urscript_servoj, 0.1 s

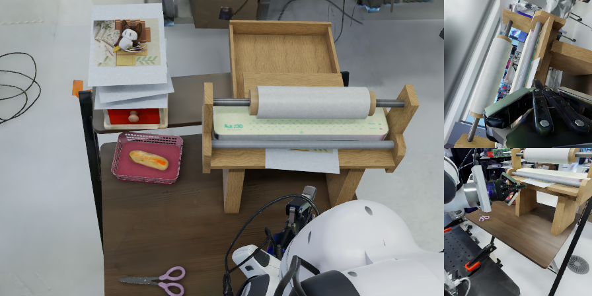R joints -2 27 10 -147 -148 92 63, 582 -50 234, 91 -42 2, -13 -31 -94, 0. Camera 136 190 1093, 54 -7 -84, -4 -100 6
servoj([-0.0272, 0.4744, 0.1750, -2.5680, -2.5814, 1.6011, 1.0977])
rq_move(255)

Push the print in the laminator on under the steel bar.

servoj([-0.0212, 0.4976, 0.1080, -2.5141, -2.7043, 1.6767, 0.9413])
